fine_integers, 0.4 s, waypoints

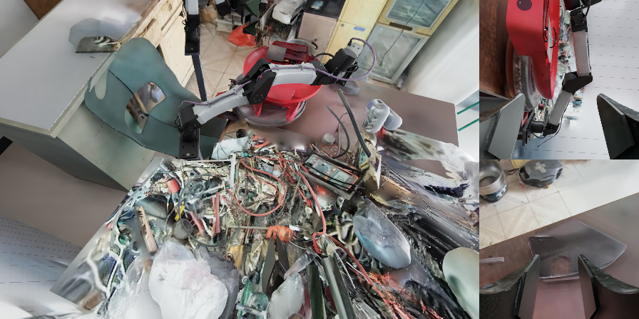R 680 -67 84, 66 66 -35, 70 -71 0, 44. L 323 203 152, 65 -76 -4, 7 0 100, 84. Camera 171 -829 810, 3 45 -89, 100 -7 0
68037,-6710,8388,-21039,-8639,-14582,4376,32297,20322,15211,15172,6079,5046,8380

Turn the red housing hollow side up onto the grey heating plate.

68072,-6752,8922,-20927,-8740,-14712,4374,32376,19121,15856,15564,5142,5250,6297
